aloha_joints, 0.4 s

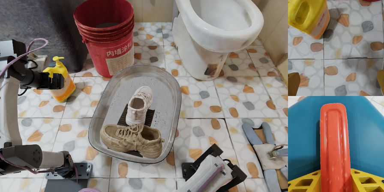R joints 126 111 131 -75 -3 0, -280 57 305, -37 43 -82, 79 62 -3, 26. L joints 12 77 97 -82 5 10, 277 355 306, 48 1 -87, 1 -100 0, 94. Camera -159 -40 856, 56 1 -83, 0 -100 -1
[0.213, 1.340, 1.700, -1.434, 0.094, 0.183, 1.00, 2.205, 1.937, 2.279, -1.308, -0.046, -0.005, 0.28]

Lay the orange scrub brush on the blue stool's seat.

[0.213, 1.340, 1.700, -1.434, 0.094, 0.183, 1.00, 2.208, 2.004, 2.410, -1.402, -0.007, 0.001, 0.63]
